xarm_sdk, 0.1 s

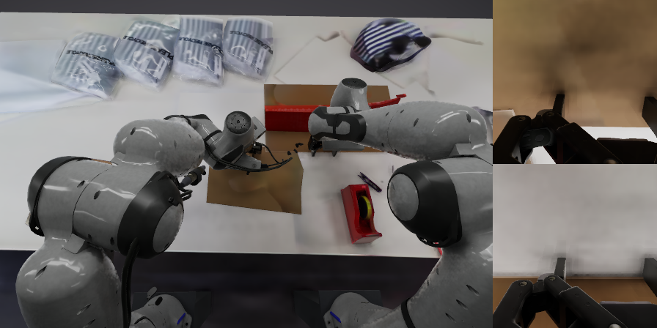R 565 -278 6, -21 1 -98, 1 100 0, 79. L 579 44 6, 21 -3 -98, 13 99 0, 80. Camera 154 35 902, 38 0 -92, -1 -100 0
right.set_servo_cartesian([565.4, -278.1, 5.9, 179.8, -12.3, 179.3])
right.set_gripper_position(759)
left.set_servo_cartesian([579.1, 43.6, 6.1, 179.9, 12.1, 172.7])
left.set_gripper_position(770)

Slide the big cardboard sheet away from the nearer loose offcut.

right.set_servo_cartesian([587.5, -292.1, 1.8, 179.8, -12.1, 180.7])
right.set_gripper_position(765)
left.set_gripper_position(765)
